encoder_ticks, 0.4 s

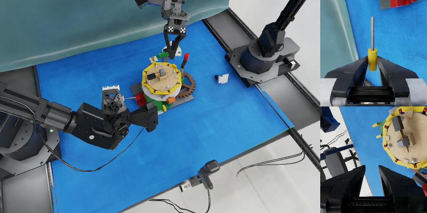R joints -20 2 9 40 72 -3, 14 -55 239, -53 33 -78, 71 -32 -62, 21. L joints -31 11 31 51 79 -41, -10 147 124, 80 -15 -57, -55 17 -82, 12. Camera -331 135 646, 42 -20 -89, -39 -92 2
1823,2068,2149,2501,2865,2010,21,1691,2177,2399,2628,2946,1576,12

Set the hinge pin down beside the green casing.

1842,2123,2139,2559,2840,2025,21,1682,2254,2329,2788,3015,1560,0
